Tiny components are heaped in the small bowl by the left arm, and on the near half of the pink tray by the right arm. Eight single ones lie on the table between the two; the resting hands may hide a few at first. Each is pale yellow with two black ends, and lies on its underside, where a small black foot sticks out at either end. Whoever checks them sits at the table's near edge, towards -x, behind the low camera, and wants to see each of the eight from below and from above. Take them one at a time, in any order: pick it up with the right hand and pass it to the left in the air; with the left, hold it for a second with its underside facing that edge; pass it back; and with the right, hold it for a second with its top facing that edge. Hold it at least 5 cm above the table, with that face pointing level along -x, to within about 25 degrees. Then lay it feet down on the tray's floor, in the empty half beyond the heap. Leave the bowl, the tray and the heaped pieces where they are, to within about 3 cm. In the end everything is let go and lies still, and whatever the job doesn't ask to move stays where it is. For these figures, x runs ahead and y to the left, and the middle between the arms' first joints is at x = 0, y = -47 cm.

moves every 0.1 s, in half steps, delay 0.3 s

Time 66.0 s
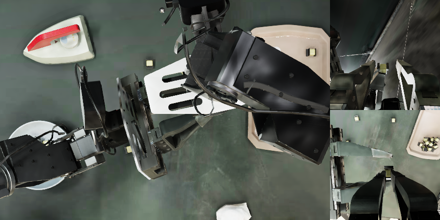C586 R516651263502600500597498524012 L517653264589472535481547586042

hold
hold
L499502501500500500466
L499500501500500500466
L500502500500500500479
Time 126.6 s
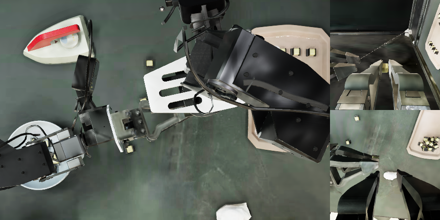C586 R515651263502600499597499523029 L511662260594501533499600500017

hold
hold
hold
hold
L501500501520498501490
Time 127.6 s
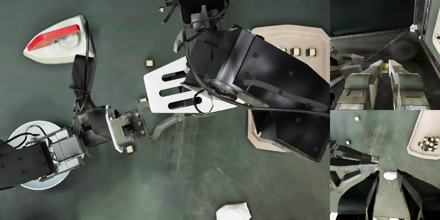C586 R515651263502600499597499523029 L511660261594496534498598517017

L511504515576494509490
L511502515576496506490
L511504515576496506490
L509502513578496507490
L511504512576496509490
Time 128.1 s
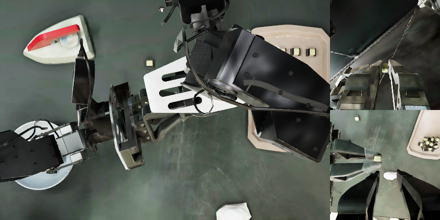C586 R515651263502600499597499523029 L512660263594483530490571570017

L511504512576496509490
L511506512576496509490
L511504512575496507490
L511502512575496507490
L511502509575496507490
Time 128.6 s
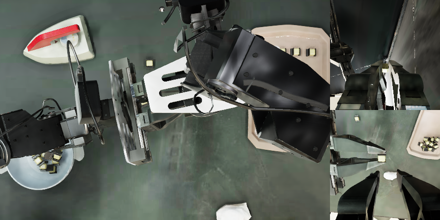C586 R515651263502600499597499523029 L514659266594473519485514598017

L510488502558498507490
L510478493538500506490
L509472489517500504490
L508458488
L506462489
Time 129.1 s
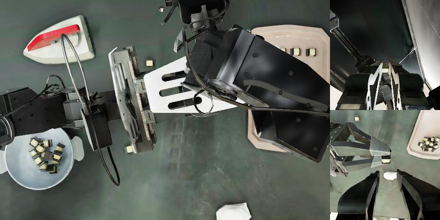C586 R515651263502600499597499523029 L515658267596472505483458589017

L506468486
L508480488
L506484489
L506490492
L506490492
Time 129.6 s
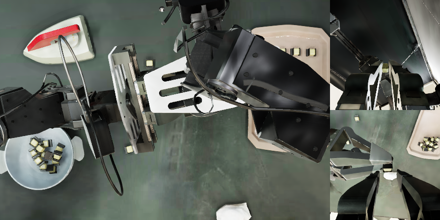C586 R515651263502600499597499523029 L516653266596473504483452586017

L506490492
L506490492
L505492493
L503492497
L500494500
hold
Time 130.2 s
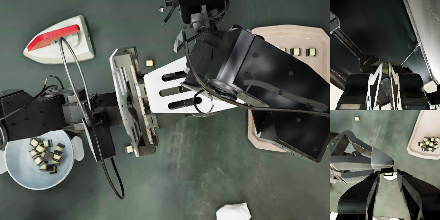C586 R515651263502600499597499523029 L516652265596473504483453587017

hold
hold
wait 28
R500500500500500500470
R500500500500500500470
R500500500500500500484
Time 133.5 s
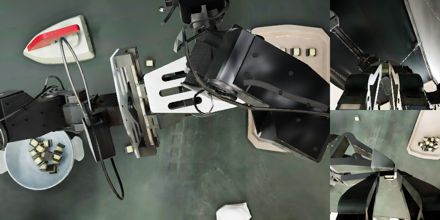C586 R515651263502600499597499523029 L516651265596472504483454587017

R500500500500500500488
R500500500500500500488
R500500500500500500488
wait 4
L501502499500500500526
L501500501500500500526
L500500500500500500519
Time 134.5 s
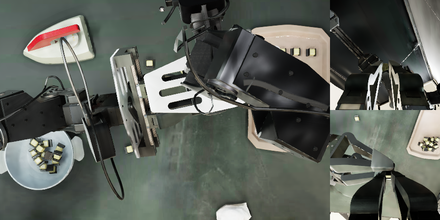C586 R515651263502600499597499523012 L516651265596472504483454587017

hold
hold
hold
hold
L475508499
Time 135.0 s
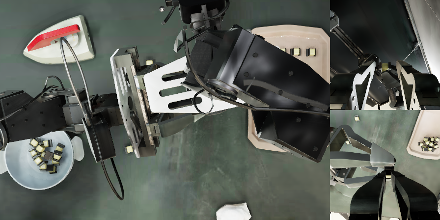C586 R515651263502600499597499523012 L516651265596472504483454587042

L449516498
R506508500515502502490 L407502490490500498500
R511514503531506504490 L373482486483498496500
R518522502552508506490 L368444475472498493500
R524524500565508506490 L377424464463498493500
R527528500573510506490 L389412459458498493500
R528530504576510506490 L396414460458496495500
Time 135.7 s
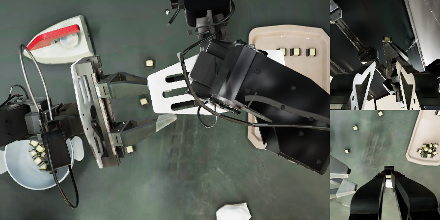C586 R517654265501599511598497519012 L501649261595470504483461590042

R531532507573508506490 L411432468462496497500
R529532508572506504490 L425446474468496497500
R527526508565504503490 L448470482476498500500
R522520507557504500490 L467484487481498503500
R518514505543502499490 L487504495488500505500
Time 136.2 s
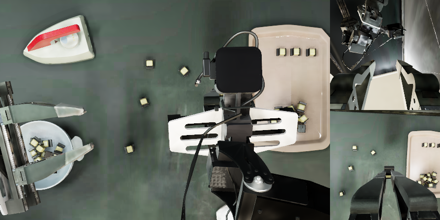C586 R521661266500580560600496505012 L478626252593465514481489598042

R517516504533502497490 L500516500493500507500
R511514500520500495490 L507526505495500507500
R507512499510498493490 L507526505497500506500
R506510497505498493490 L507526505497500506500
R506510497503500494490 L508524506497500506500
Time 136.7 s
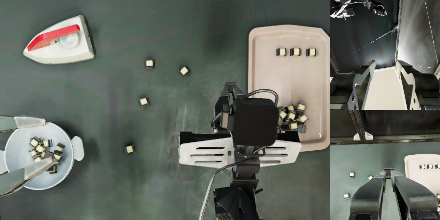C586 R525664267500555583600500500012 L471620249592465518480498598042

R506510497503500494490 L508522506497500506500
R506510497 L504514504
R503506497 L503508503
R501504499 L500504503
hold
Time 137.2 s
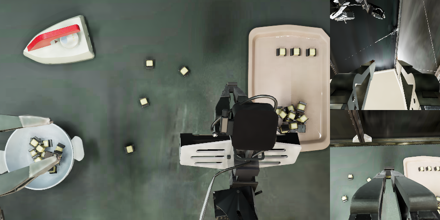C586 R525664267501553585600498500012 L472622249592467518480499598042

hold
hold
hold
hold
hold
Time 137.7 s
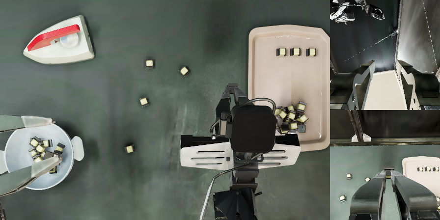C586 R525665267502553585600497500012 L472623249593467518480499598042

hold
hold
hold
hold
hold
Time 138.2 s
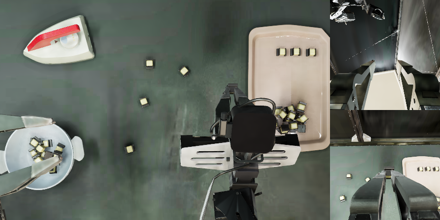C586 R525665267501553585600497500012 L472623249593467518480499598042

R507512507491490490490
R512520513481478482490
R522530526466466472490
R532534535458462466490
R534538537455460463490
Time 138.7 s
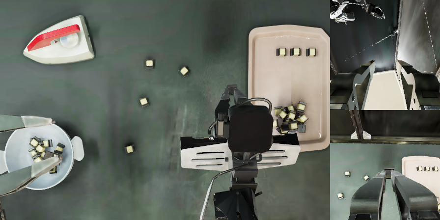C586 R525667267500555583600492505012 L472623249593467518480499598042

R532540535455458463490
R531540531453458464490
R528536531453458467490
R523534534453458467490
R521538535452460465490
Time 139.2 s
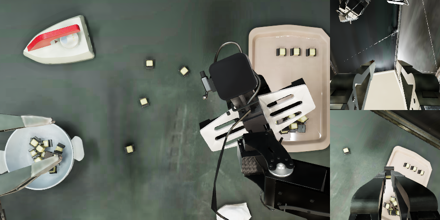C586 R533677274499579561584467543012 L472623249593467518480499598042

R520536533453460464490
R523536534453460464490
R521536535453460464490
R523536534453460464490
R524540535455460463490
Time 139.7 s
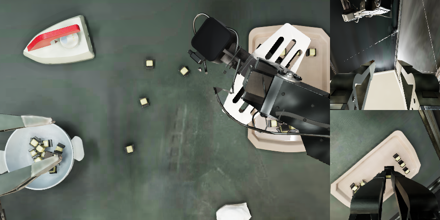C586 R541686281513594531550467580012 L472623249593467518480499598042

R524544535455458463490
R518556532460464469490
R514568527467470476490
R506562519481484488490
R498548513493494498490
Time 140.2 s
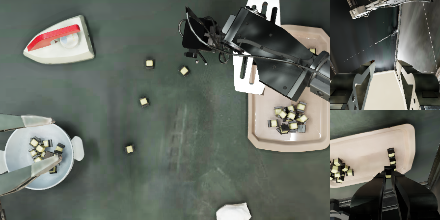C586 R548697288539592506510490599012 L472623249593467518480499598042

R493532510
R493528507
R494522505
R497518503
R499508501
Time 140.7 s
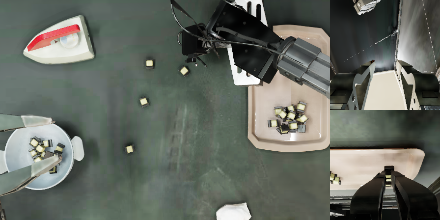C586 R549710291547588500500500600012 L472623249593467518480499598042

hold
hold
hold
hold
hold
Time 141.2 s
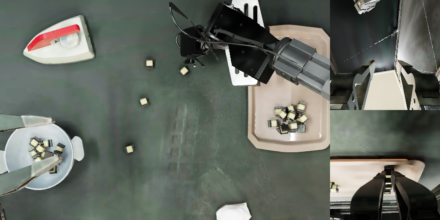C586 R549713291547588500499500600012 L472623249593467518480499598042

hold
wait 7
R499496499500500500514
R500498500500500500511
R500498500500500500508
hold
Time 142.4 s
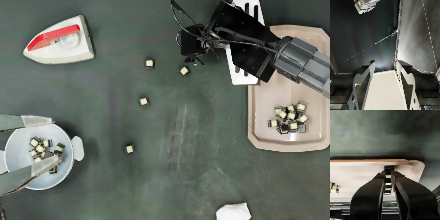C586 R549713291546589500500501600013 L472623249593467518480499598042

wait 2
R500472500
R500444500
R479416495508512514500
R455402490514524530500
R431432482522538548500
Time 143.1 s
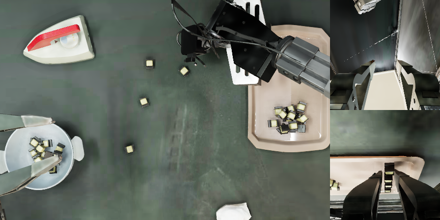C586 R549711291546589499500501600022 L472623249593467518480499598042

R415470472526544558500
R405504465527546562500
R405518462528548563500
R407522464527548562500
R410524464527546562500
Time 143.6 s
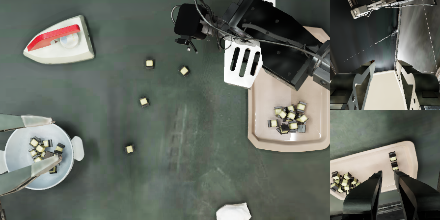C586 R539697288519598504527490596022 L472623249593467518480499598042

R419520468525538553500
R429518470522532545500
R447514478517522533500
R461514484512514525500
R478508491507504513500
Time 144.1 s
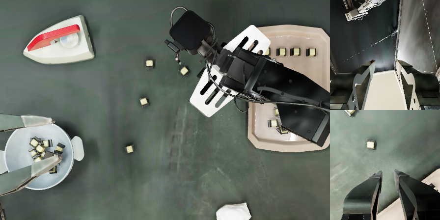C586 R521701281480595526565493576022 L472623249593467518480499598042

R489506494504500504500
R493506495
R495506494
R495506494
R493508493
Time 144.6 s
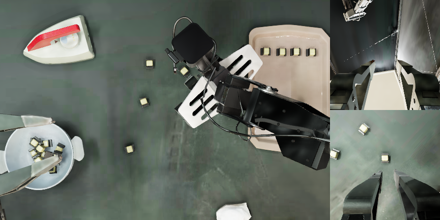C586 R515702279470589534573498569022 L472623249593467518480499598042

R495506494
R499508496
R499508499
R500508500
R503508500
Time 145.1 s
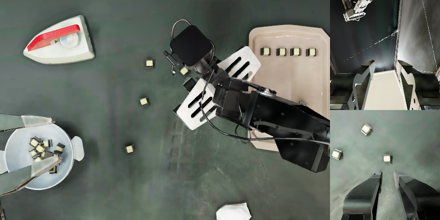C586 R514702278469588535572498569022 L472623249593467518480499598042

R501504499
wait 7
R494518508500500500508
R488536514500500500508
R481546520500500500505
R476544527
